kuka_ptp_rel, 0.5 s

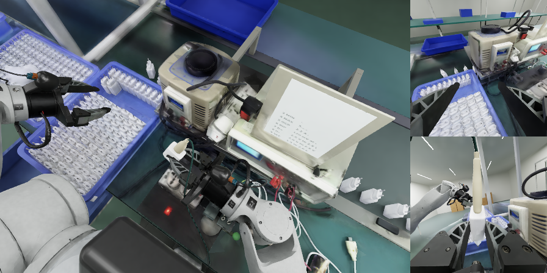R joints -94 -62 55 -130 31 21 36, 231 147 287, 8 99 7, 98 -7 -19, 24. L joints 133 -64 -167 -128 -18 48 -80, 255 405 275, 75 -32 -58, -39 -92 0, 82. Camera 120 -14 763, 36 23 -91, 54 -84 0

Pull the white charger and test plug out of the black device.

R: PTP_REL {A1 1.77, A2 -13.82, A3 -13.04, A4 7.34, A5 26.26, A6 -10.84, A7 -24.53}
R: GRIP(0.0)
